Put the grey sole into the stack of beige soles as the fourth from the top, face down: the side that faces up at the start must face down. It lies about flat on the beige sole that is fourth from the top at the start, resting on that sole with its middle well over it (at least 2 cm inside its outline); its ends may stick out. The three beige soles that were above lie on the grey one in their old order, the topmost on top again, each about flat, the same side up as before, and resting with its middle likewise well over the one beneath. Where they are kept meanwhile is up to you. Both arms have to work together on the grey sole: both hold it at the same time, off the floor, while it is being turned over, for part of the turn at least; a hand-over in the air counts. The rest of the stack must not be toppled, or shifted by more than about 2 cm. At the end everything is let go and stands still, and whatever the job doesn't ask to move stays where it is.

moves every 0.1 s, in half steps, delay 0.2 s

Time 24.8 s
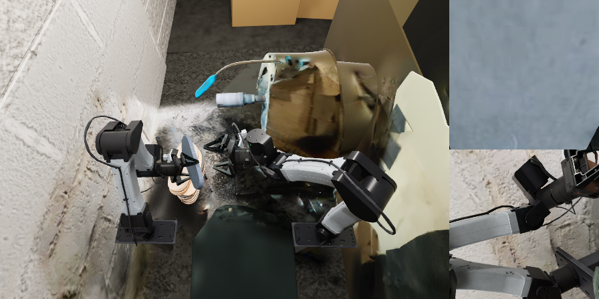C561 R479690350405527516522593471098 L462744364587545522534414538087

R459514526499496530500 L480418533511490471490
R459506530501496530500 L480412535513492471490
R454492536504496534500 L478406535515492469490
R450498542504496534500 L470398539517488469490
R461504532501496528500 L476406535517492473490
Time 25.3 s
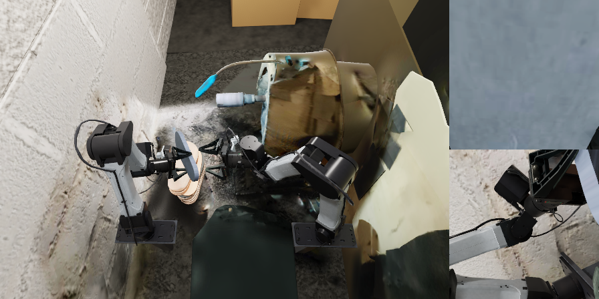C561 R472702354403518514512593465098 L456735369589533532517412544087

R473506523501498520500 L481422523517496479490
R481500521503498514500 L485434515515498483490
R483502521505500512500 L484444509513498487490
R487508519504500508500 L486448507516500489490
R491512516502500506500 L488450509518502493490
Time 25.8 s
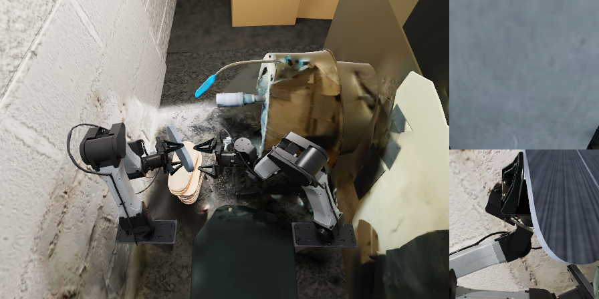C561 R466709358401511513506592462098 L451727373589523540502411546087

R493508514 L490454508518502493490
R493502514504500506500 L492456506518502495490
R493502514504500506500 L494458504518504495490
R493502514 L494460504518504495490
R493506514502500504500 L492458504518504495490
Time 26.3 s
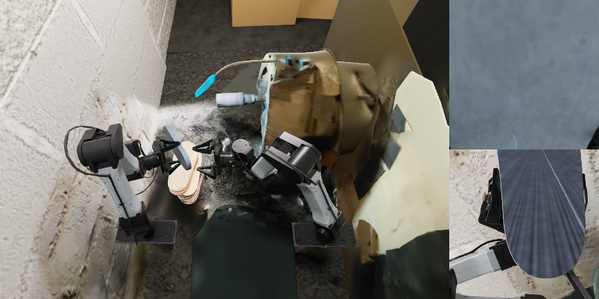C561 R465714359402512512506592460098 L449725374588521543498411546087

R495502514 L494460504518504497490
R497496512 L496462504518504497490
R496494510504500504500 L498464504518506499490
R498494510 L498466504518506499490
R498494510 L498466504518506499490
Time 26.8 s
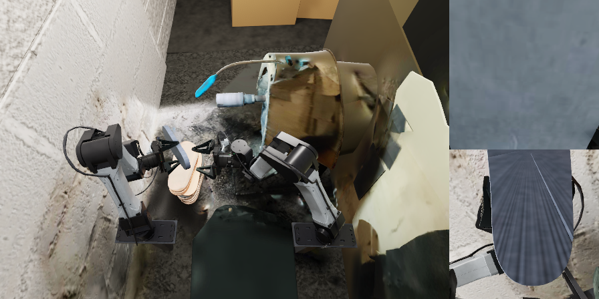C561 R465715360402513512507591460098 L449724374588519544496412546087

R498494510 L498466504520506499490
R498494508 L500470504518504499490
R498496504 L500480504514504501490
R498496502 L500490502508502502490
L500496500
